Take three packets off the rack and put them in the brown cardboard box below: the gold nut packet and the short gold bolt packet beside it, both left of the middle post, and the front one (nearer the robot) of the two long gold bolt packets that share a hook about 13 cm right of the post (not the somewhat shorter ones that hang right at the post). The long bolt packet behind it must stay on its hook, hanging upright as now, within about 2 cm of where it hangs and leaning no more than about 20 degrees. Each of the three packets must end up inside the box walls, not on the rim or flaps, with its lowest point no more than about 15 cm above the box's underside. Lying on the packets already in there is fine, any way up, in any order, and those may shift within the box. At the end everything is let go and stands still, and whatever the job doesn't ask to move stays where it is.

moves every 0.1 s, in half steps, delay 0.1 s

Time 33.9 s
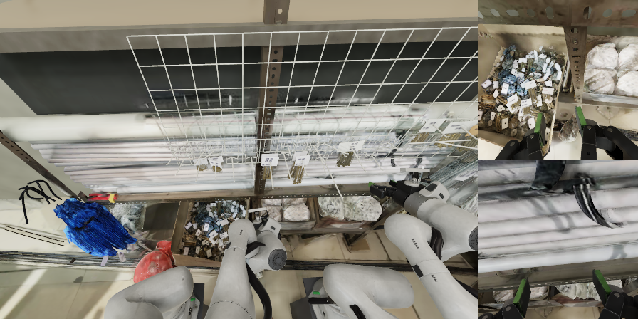C549 R645672361498554584600497504087e604644199 L514732343485573567597499524048e464624222

L543396493523504506500
L543396493525504506500
L541396493525504506500
L543396493527506505500
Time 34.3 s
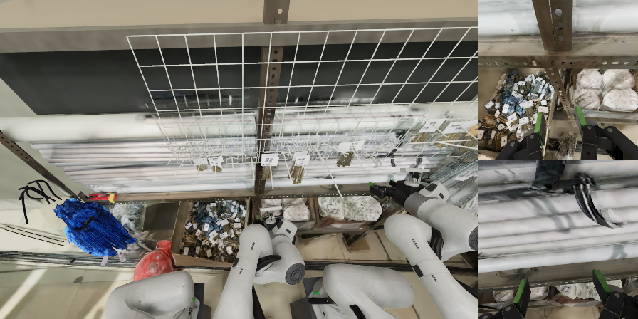C549 R645672361498554584600497504087e604644199 L524710342485559579598498520048e459631210

L544396495529506505500
L539398493533508504500
L541396491535508504500
L541398491535508504500
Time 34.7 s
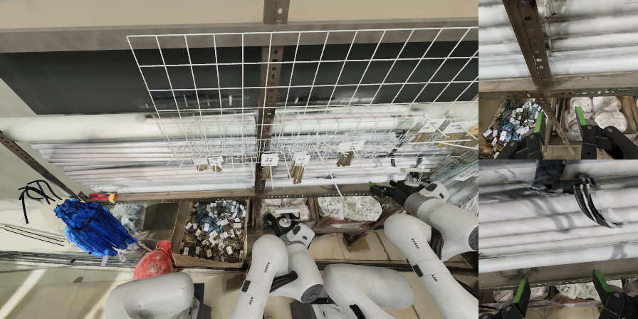C549 R645672361498554584600497504087e604644199 L534687340489539591599497513048e457642201

L541402493536508506500e517574469
L540402497536508506500e524578474
L542402497537508504500
L542404495535508504500
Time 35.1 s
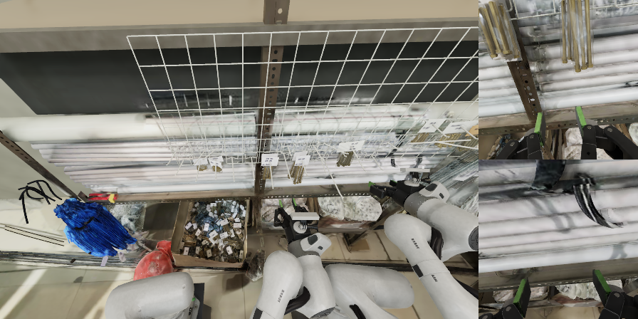C549 R645672361498554584600497504087e604644199 L543666338495513599600498506048e460656195

L542404495535508504500
L532422497529508503500
L524440500523506502500
L510472500508502501500
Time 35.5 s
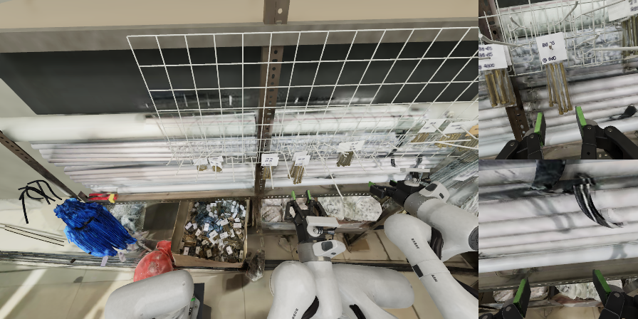C549 R645672361498554584600497504087e604644199 L551648337501490600600500499048e465668194

L502490500e500492502
L496502503
L496502501
hold
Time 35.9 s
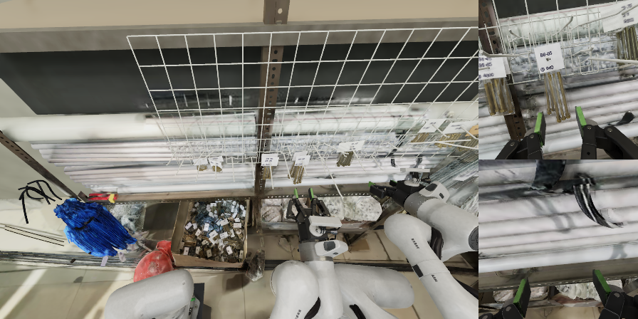C549 R645672361498554584600497504087e604644199 L553646337502488599600500498048e466669194

hold
hold
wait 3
L499498518
L498496535
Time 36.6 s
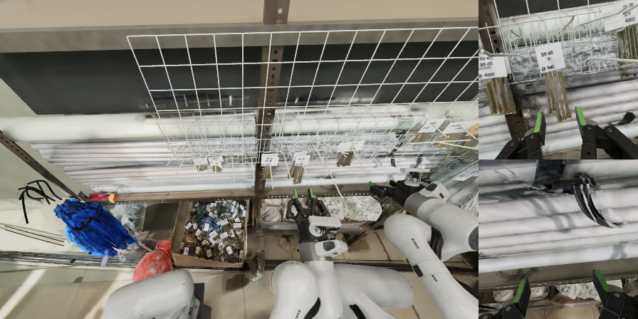C549 R645672361498554584600497504087e604644199 L552646337501488599600500499048e467669194

L500494549
L502492546
L503494530
L504496522
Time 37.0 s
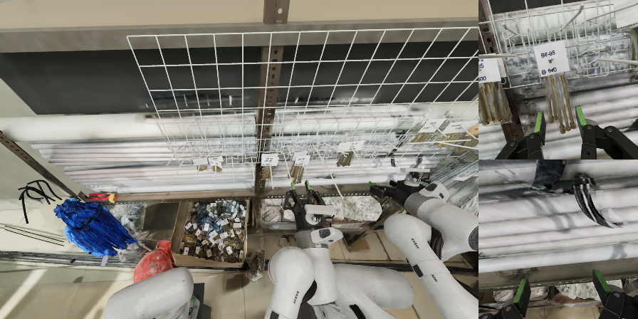C549 R645672361498554584600497504087e604644199 L551646345501488599600500499048e471668197

L503496520
L504496522e513484514
L503496520e510482512
L502498514
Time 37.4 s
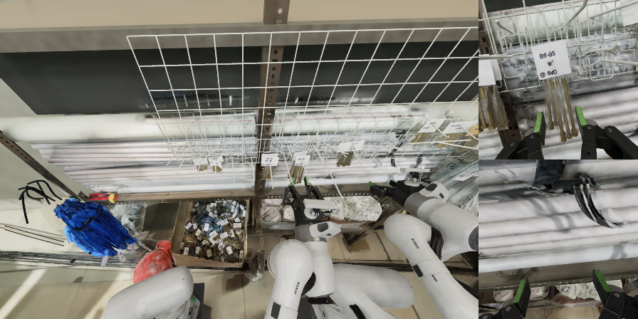C549 R645672361498554584600497504087e604644199 L551645350501488599600500499048e474667200

L502496514
L503498516
L503498516
L503498508502500500460
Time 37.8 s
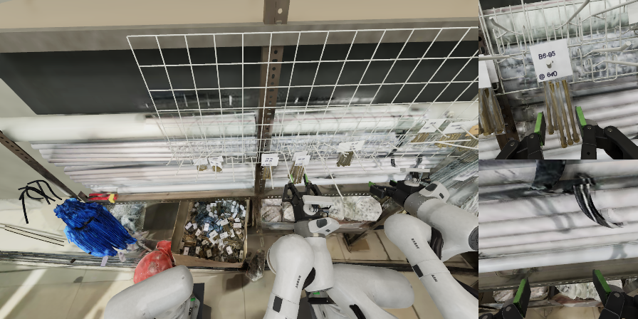C549 R645672361498554584600497504087e604644199 L551645352501489599600500499048e476665201

L503498504502500500460
L502498502502500502460e500494502
L500498502502500502466e500492502
L502498502500500500473
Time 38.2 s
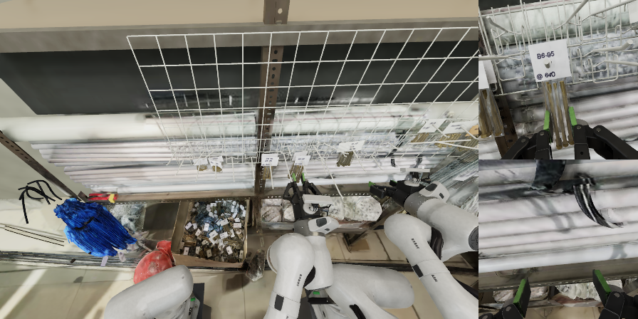C549 R645672361498554584600497504087e604644199 L552645353501488599600500499026e476665202

L502498500500500500474
L500498500500500500475
L500496476500500500475
L499494449
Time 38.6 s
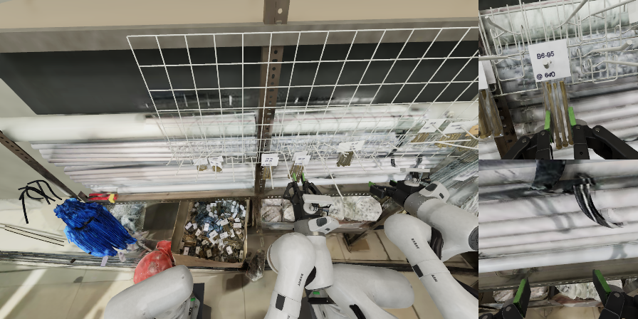C549 R645672361498554584600497504087e604644199 L552645353501488599600500499025e475664201

L499496433
L497500444
L500500464
L501500482
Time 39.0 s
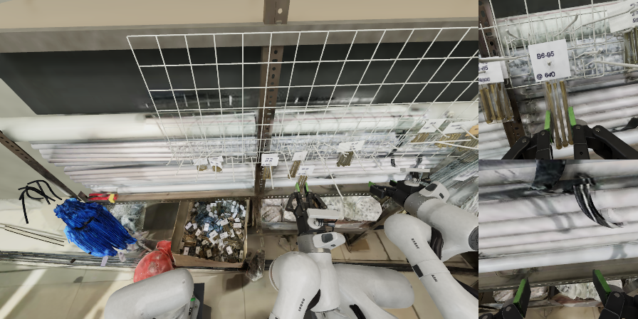C549 R645672361498554584600497504087e604644199 L552645341501488599600500499025e468664196

L501496482
L501496482
L501494482
L499494484
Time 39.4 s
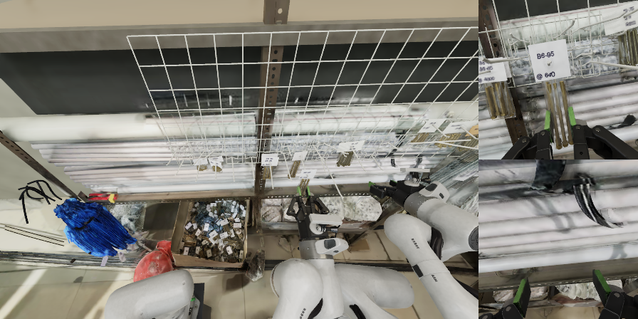C549 R645672361498554584600497504087e604644199 L552644337501488599600500499025e465664195

L500494488
L500496488
L502496486
L500496486
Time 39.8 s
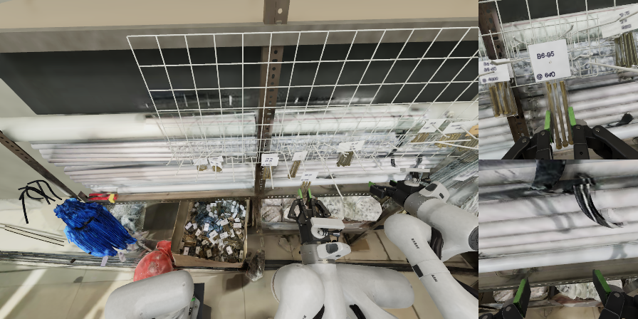C549 R645672361498554584600497504087e604644199 L552643334501488599600500499025e463664194

L501498492
Le496488501
Le498488502
hold
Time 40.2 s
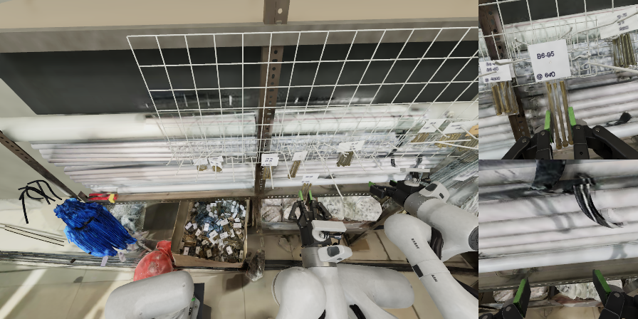C549 R645672361498554584600497504087e604644199 L552643333501488599600500499025e462663193

hold
hold
hold
hold
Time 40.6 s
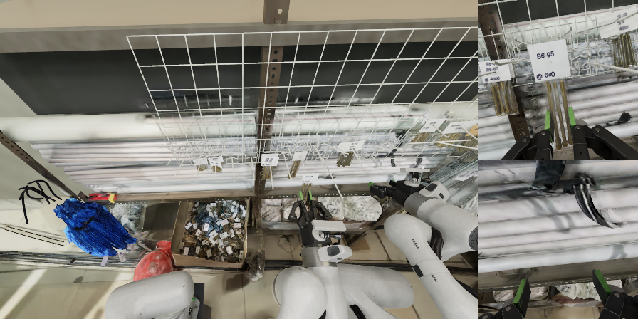C549 R645672361498554584600497504087e604644199 L553643333501488599600500499025e462663193

hold
L500528500496500501490
L500560500492500499490
L498558498492500499490
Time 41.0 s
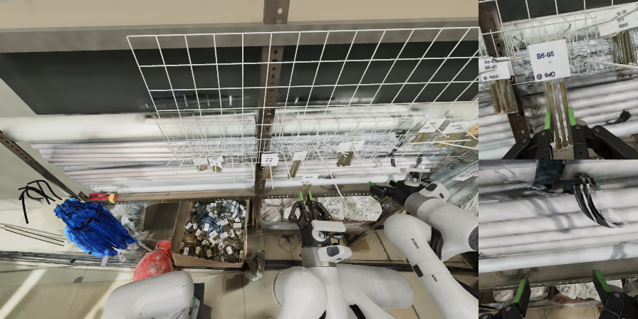C549 R645672361498554584600497504087e604644199 L553644333501488599600501499025e462662193

L493552495490498500490
L491558495488498500490
L491578495484498501490
L493552495490500500490
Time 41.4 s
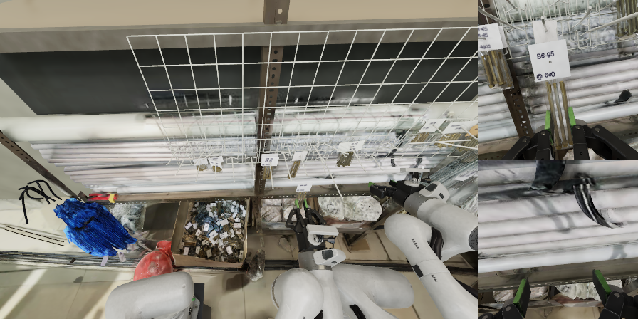C549 R645672361498554584600497504087e604644199 L552659332500497600600500500025e460660193

L478542490486496500490
L459546485478494502490
L448560480472492503490
L469534487484496501490
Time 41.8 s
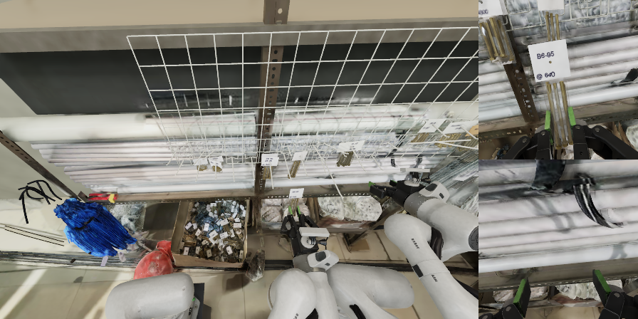C549 R645672361498554584600497504087e604644199 L546670330497509600600501503025e456655193

L470526489486494500490
L457534487480492501490
L444546481472490503490
L446546483476490502490e463468506
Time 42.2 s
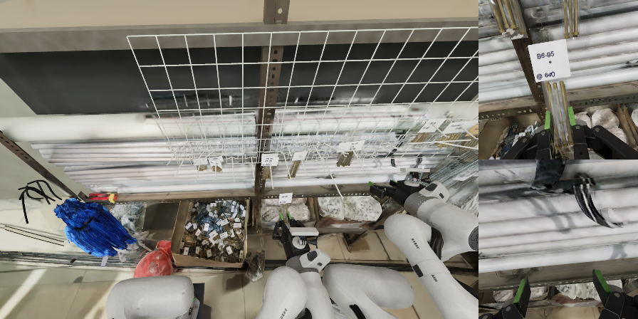C549 R645672361498554584600497504087e604644199 L538677327491523597600502508025e449648194

L452552492480488501490e481482505
L455558498480488501490
L469540497486494500490
L471540499486494498490
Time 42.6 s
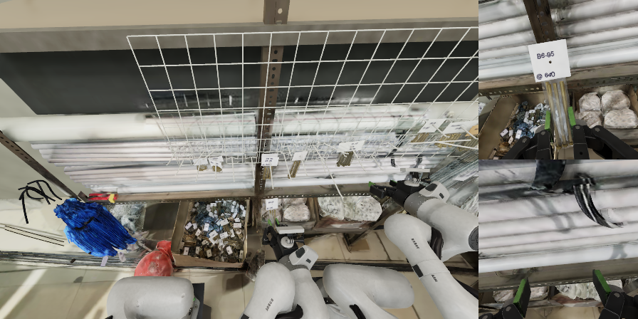C549 R645672361498554584600497504087e604644199 L528687326484537592599505516025e445642196

L466550502486490498490
L458568503482486499490
L474544502487492498490
L476544504489492498490
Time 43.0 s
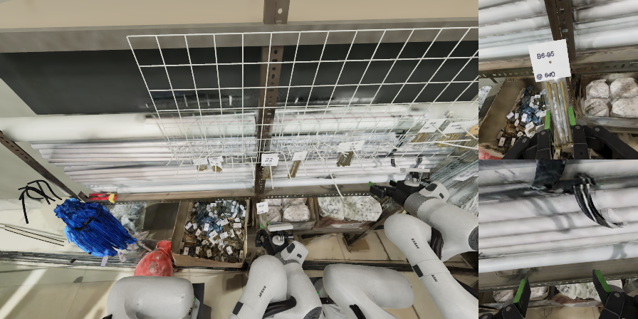C549 R645672361498554584600497504087e604644199 L521698326477546586597506522025e444638199

L469554507487490498490
L461568511486486498490
L477546510489492498490e520494511
L481546507489492498490
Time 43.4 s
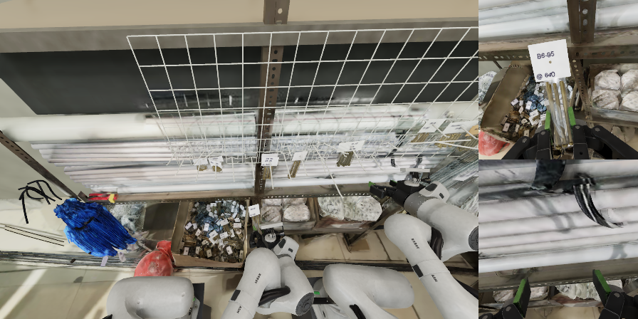C549 R645672361498554584600497504087e604644199 L514708328471553579595507529025e447635202

L473556507489490498490
L466568512487486498490
L480548512489492498490
L482546511489492498490
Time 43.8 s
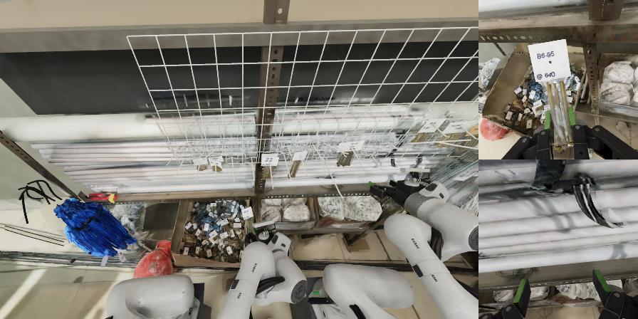C549 R645672361498554584600497504087e604644199 L508719329466560573593509536025e452633205

L475556510489490498490
L468570514487486498490
L480548514491490497490
L482546511491492497490
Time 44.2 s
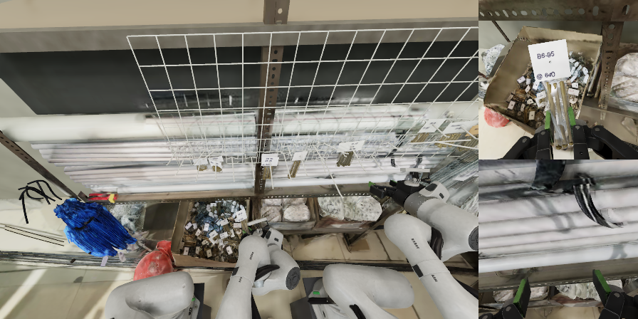C549 R645672361498554584600497504087e604644199 L503730332461565565590511543025e459630211

L477554510491490497490
L470572513487486498490
L482550515491490497490
L484548511491492497490
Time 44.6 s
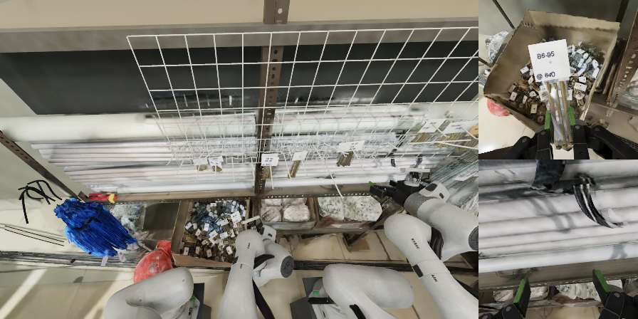C549 R645672361498554584600497504087e604644199 L497741334457570557586513549025e466629218

L477554510491492495490
L470570515487488496490
L481550517491492495490e541508536
L486548513491494497490e538512534
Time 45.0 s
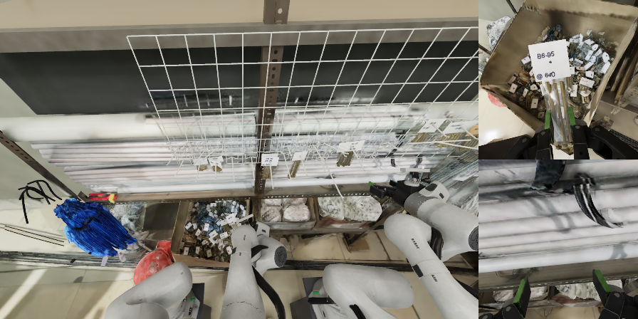C549 R645672361498554584600497504087e604644199 L492752337454574549583515554025e474629226

L481556509491492495490
L471570519489490496490
L481550521491494495490
L486548515491496495490
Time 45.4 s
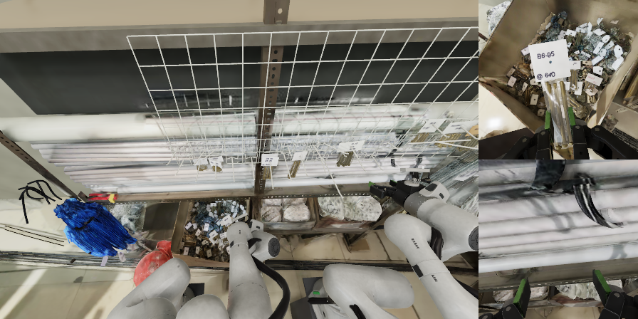C549 R645672361498554584600497504087e604644199 L488761339453578542580516558025e482631234

L484556511491494495490
L473570523491492493490
L482550523493496495490
L489548518495500493490
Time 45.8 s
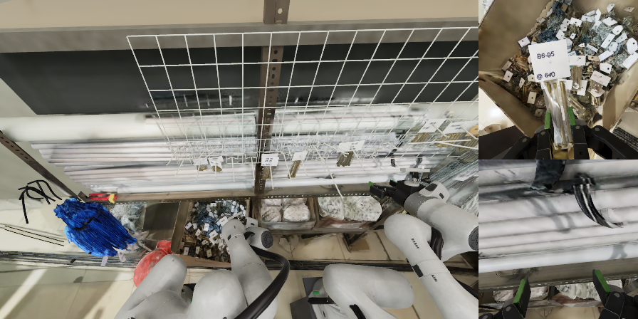C549 R645672361498554584600497504087e604644199 L483774344454582535577518561025e489634247

L489556518494500491490
L479570530492498489490
L483550529495498493490
L496546527496506489490e516522560
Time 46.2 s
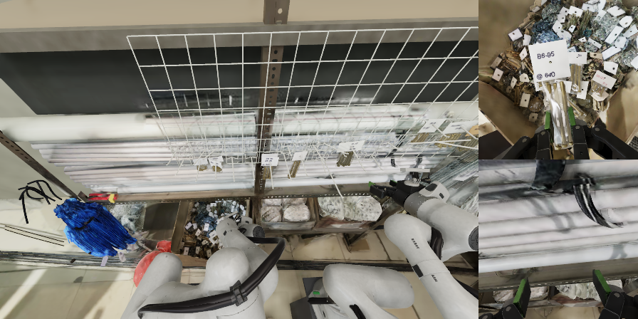C549 R645672361498554584600497504087e604644199 L479784348458586530578516561025e495638260

L500552526500512486490
L491566540499512482490
L492546536498508486490
L501542530498508486490
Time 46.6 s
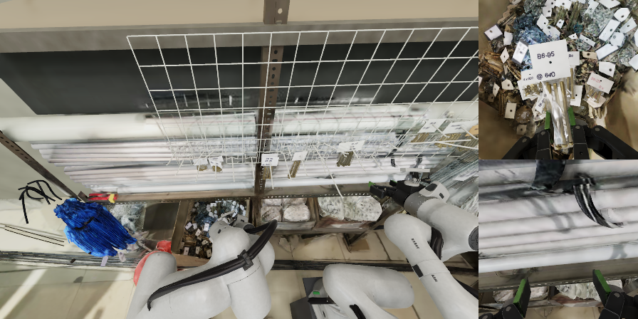C549 R645672361498554584600497504087e604644199 L478795354469590532583509555025e497644275

L504546524500510488490
L498554525502510487490
L493546530502508489490
L501524516501506492490
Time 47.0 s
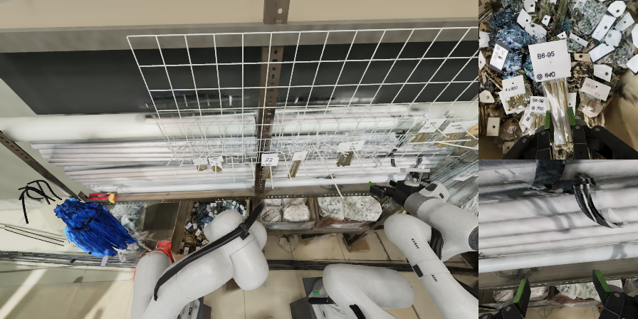C549 R645672361498554584600497504087e604644199 L478803359477592533586503550025e496649290

L503520506
L498522502
L497524507
L497520507
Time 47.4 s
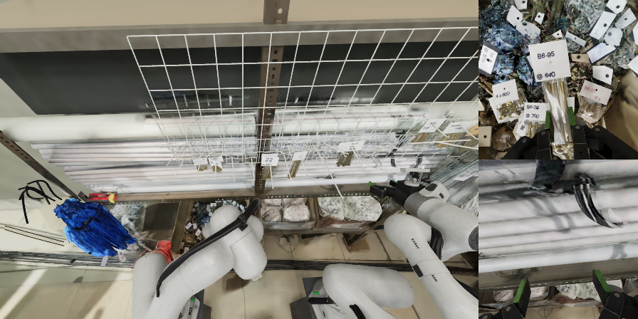C549 R645672361498554584600497504087e604644199 L478809362481592534588500548025e495653297

L499514504
L498514502
L498514502
L499512504500500500523
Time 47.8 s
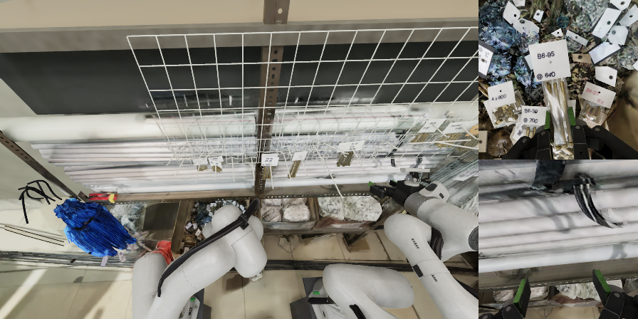C549 R645672361498554584600497504087e604644199 L478812362481592534588500548025e496656298

L500510502500500500523
L498506500500500500523
L498504498500500498515
L498502500500500498506
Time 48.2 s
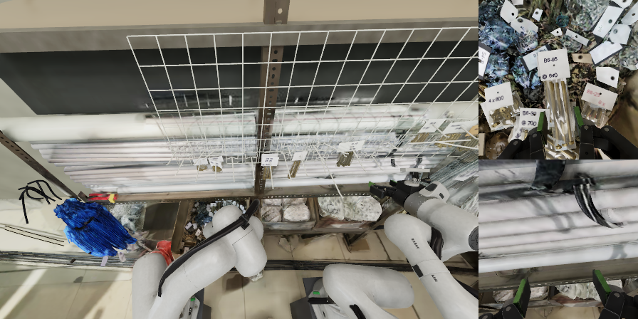C549 R645672361498554584600497504087e604644199 L478813363481592534588501548045e496658299

Le503504495
Le507504491
hold
hold
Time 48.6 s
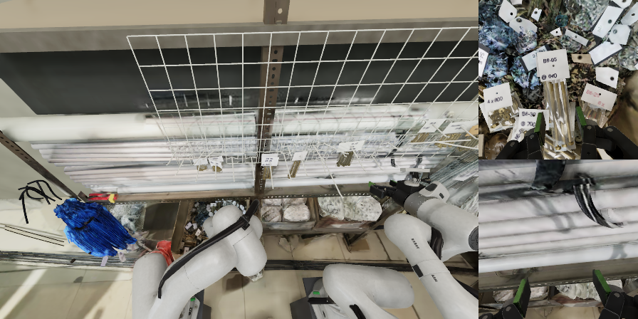C549 R645672361498554584600497504087e604644199 L478813363482593533588500547048e496658299

L494498503
L493498505
L496498503
hold
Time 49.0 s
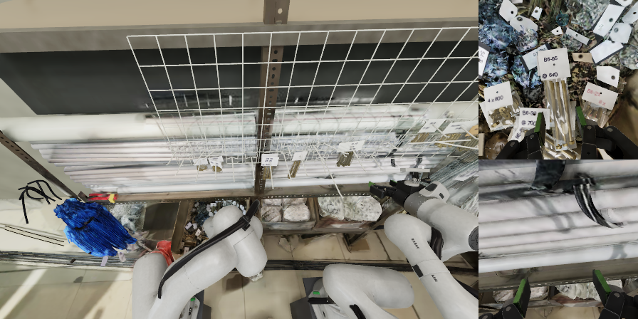C549 R645672361498554584600497504087e604644199 L478814363482593533588500548048e496658299

hold
L503478493
L508456486
L514422473
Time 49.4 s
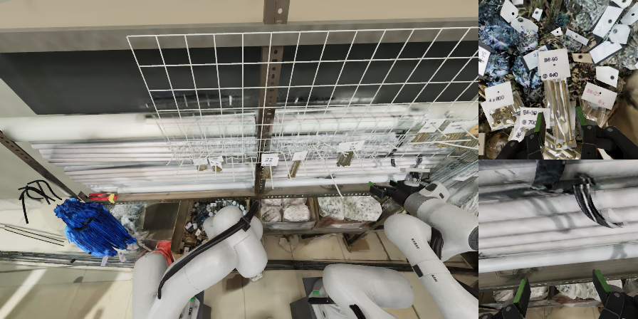C549 R645672361498554584600497504087e604644199 L478813363482593534588500548048e496658298

L514404465
L514400465
L513404467
L508428476
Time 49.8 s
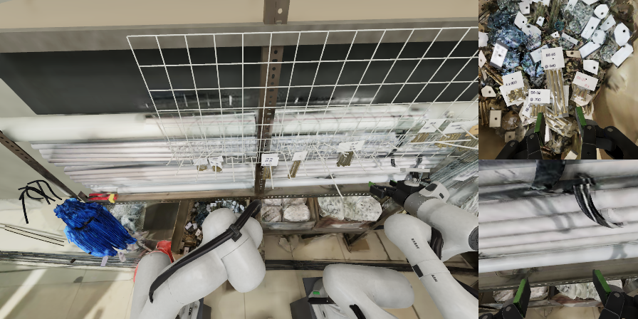C549 R645672361498554584600497504087e604644199 L482793356483593534588499548048e491639286

L505450481
L499480494
L498494498
hold
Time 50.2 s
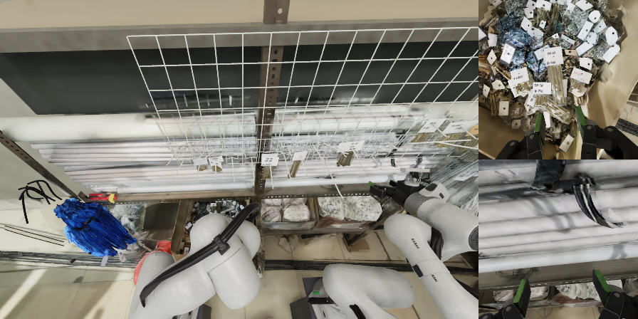C549 R645672361498554584600497504087e604644199 L483784353482592534588500548048e487630279

hold
hold
hold
hold
hold
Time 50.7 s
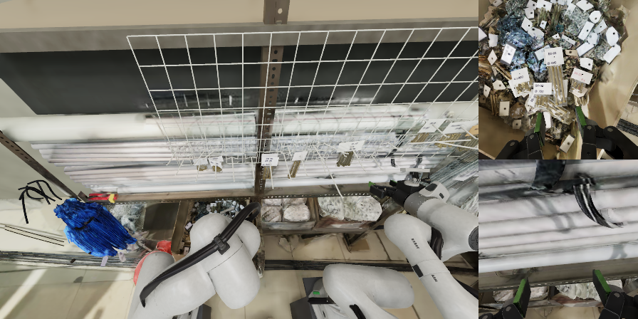C549 R645672361498554584600497504087e604644199 L483784353482592534588500548048e487630279

hold
hold
hold
hold
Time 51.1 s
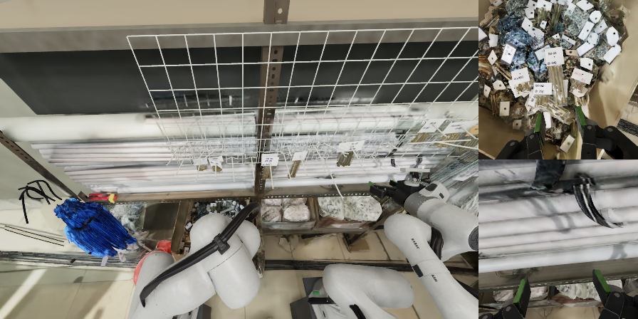C549 R645672361498554584600497504087e604644199 L483784353482592534588500548048e487630279

hold
hold
hold
hold
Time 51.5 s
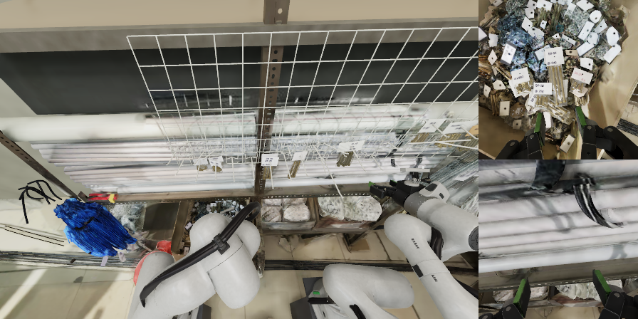C549 R645672361498554584600497504087e604644199 L483784353482593533588500548048e487630279

done
